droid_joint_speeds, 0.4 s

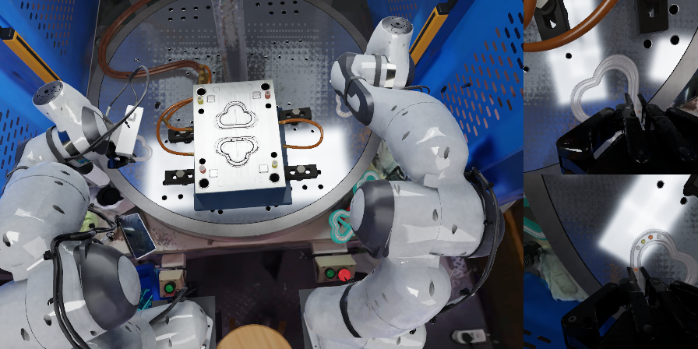R joints -17 16 5 -107 -2 123 44, 608 -356 205, 0 0 -100, 83 56 0, 11. L joints 9 -2 7 -131 -8 126 -63, 482 352 203, -2 -13 -99, -99 14 0, 11. Camera 65 -17 1115, 35 -2 -94, -7 -100 0

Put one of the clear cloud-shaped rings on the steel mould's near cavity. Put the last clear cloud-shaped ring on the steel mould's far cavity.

[0.00, -0.03, 0.00, -0.01, 0.00, -0.02, 0.01, 0.99, 0.00, -0.04, 0.00, 0.04, 0.01, -0.08, -0.02, 1.00]
